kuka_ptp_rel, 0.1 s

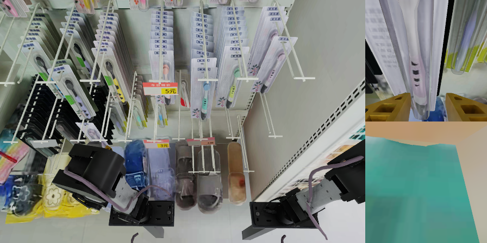R joints -65 91 94 -60 -47 -47, 270 -508 789, 83 -1 -56, -3 -100 -2, 94. L joints 72 92 5 46 65 37, 208 387 538, 96 3 -27, 3 -100 0, 31. Camera -151 80 1371, 49 2 -87, 1 -100 -2

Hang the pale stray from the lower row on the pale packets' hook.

R: GRIP(94.0)
L: PTP_REL {A1 -0.59, A2 0.62, A3 0.12, A4 1.17, A5 -0.19, A6 -0.39}
L: GRIP(30.8)
